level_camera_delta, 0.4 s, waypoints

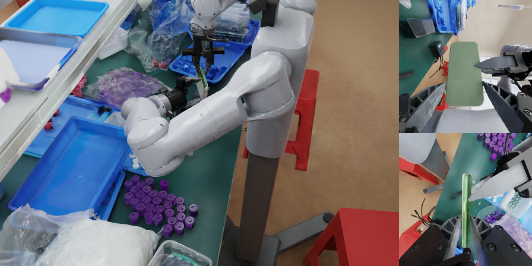R 10 763 1107, -4 99 -13, -98 -6 -17, 15. L 7 791 1056, 74 13 66, 6 -99 13, 74. Camera 1024, 0 68 73, 100 0 0

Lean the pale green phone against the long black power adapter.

R500500500500500500485 L500500500500500500508
